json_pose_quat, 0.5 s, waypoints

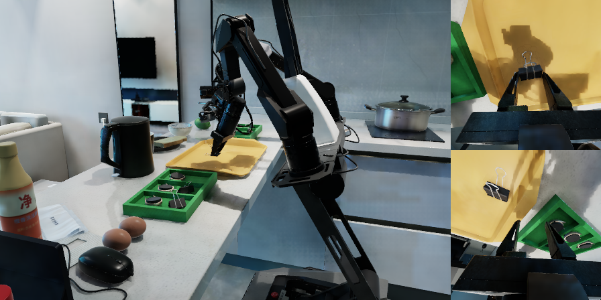R 398 -204 66, -4 -7 -100, 59 -81 3, 47. L 299 121 60, 39 -4 -92, -7 -100 1, 42. Camera -152 1132 389, 37 -89 -28, -92 -38 0
{"right": {"position": [0.398, -0.204, 0.066], "rotation": [0.025, 0.950, 0.311, -0.032], "gripper": 0.047}, "left": {"position": [0.299, 0.121, 0.060], "rotation": [0.012, 0.979, -0.032, 0.201], "gripper": 0.042}}

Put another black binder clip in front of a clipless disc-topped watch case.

{"right": {"position": [0.391, -0.146, 0.058], "rotation": [0.007, 0.981, 0.192, -0.010], "gripper": 0.046}, "left": {"position": [0.285, 0.254, 0.061], "rotation": [0.026, 0.972, -0.123, 0.201], "gripper": 0.031}}
